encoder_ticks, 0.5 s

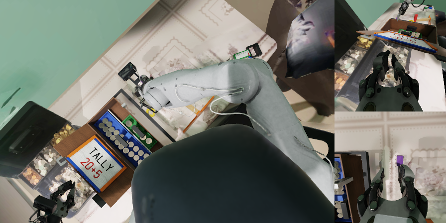R joints 8 -94 -54 -73 54 26 0, 487 43 72, 47 25 -84, 47 -88 0, 40. L joints 71 -1 10 -90 40 0 72, 179 403 143, 73 -60 -31, -64 -77 0, 3. Camera 190 20 1054, 15 -5 -99, -32 -95 0
2141,974,1436,1213,2663,2339,2045,40,2853,2034,2157,1028,2503,2045,2867,3

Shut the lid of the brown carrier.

2113,983,1417,1266,2640,2299,2031,40,2853,2034,2157,1028,2503,2045,2867,3
